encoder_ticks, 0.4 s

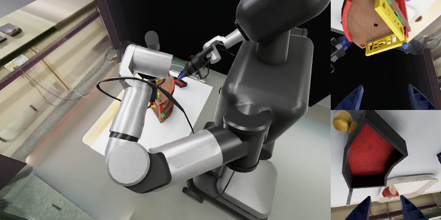R joints -15 -74 49 -104 -35 15 135, 386 -287 84, 54 30 -78, -26 95 19, 35. L joints -78 69 -47 -122 91 65 -104, 380 28 406, 30 -52 -80, 86 50 0, 54. Camera 104 436 910, 24 -45 -86, -88 -47 0
1874,1209,2611,866,1654,2224,3584,35,1159,2834,1514,656,3081,2791,865,54

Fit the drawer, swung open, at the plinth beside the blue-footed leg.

1931,1260,2552,889,1656,2220,3545,35,1159,2834,1514,656,3081,2791,865,55
